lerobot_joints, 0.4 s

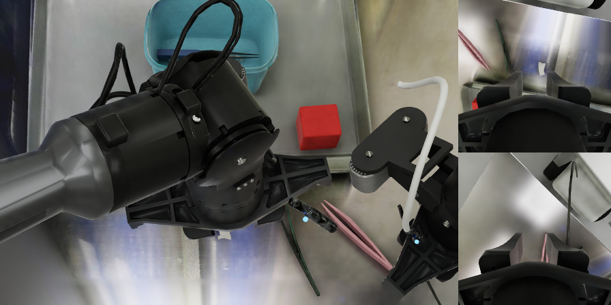R joints 32 77 -44 0 62 -10, 175 -207 66, -1 0 -100, -67 74 1, 32. L joints -57 108 -84 -1 65 -69, 198 -23 96, 4 -9 -99, -17 98 -10, 31. Camera -4 2 713, 39 -3 -92, -3 -100 3
{"right_j1.pos": 31.8, "right_j2.pos": 77.4, "right_j3.pos": -43.8, "right_j4.pos": -0.4, "right_j5.pos": 62.0, "right_j6.pos": -10.3, "right_grip.pos": 38, "left_j1.pos": -57.5, "left_j2.pos": 108.2, "left_j3.pos": -84.3, "left_j4.pos": -1.0, "left_j5.pos": 65.5, "left_j6.pos": -68.6, "left_grip.pos": 36}

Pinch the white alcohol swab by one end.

{"right_j1.pos": 31.8, "right_j2.pos": 77.4, "right_j3.pos": -43.8, "right_j4.pos": -0.4, "right_j5.pos": 62.0, "right_j6.pos": -10.3, "right_grip.pos": 38, "left_j1.pos": -57.1, "left_j2.pos": 113.6, "left_j3.pos": -83.3, "left_j4.pos": 0.5, "left_j5.pos": 63.9, "left_j6.pos": -68.7, "left_grip.pos": 37}
